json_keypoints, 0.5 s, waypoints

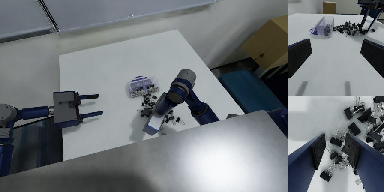R 339 -97 34, 16 18 -97, 76 -65 0, 34. L 464 124 85, 11 -93 -35, -99 -12 0, 86. Base. Head -14 58. Camera 117 -14 655, 51 -13 -85, -24 -97 0
{"right": {"points": [319.5, -118.3, 150.6, 318.1, -79.5, 34.0, 358.9, -114.5, 34.2]}, "left": {"points": [450.0, 235.5, 127.7, 411.2, 117.6, 85.3, 516.4, 130.4, 85.6]}, "base": [0.0, 0.0, 0.000], "head": [-0.245, 1.012]}

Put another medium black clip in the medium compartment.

{"right": {"points": [310.6, -130.6, 140.0, 319.3, -79.2, 28.5, 360.8, -115.1, 28.7]}, "left": {"points": [450.1, 235.6, 127.6, 411.4, 117.7, 85.1, 516.6, 130.7, 85.4]}, "head": [-0.244, 1.010]}
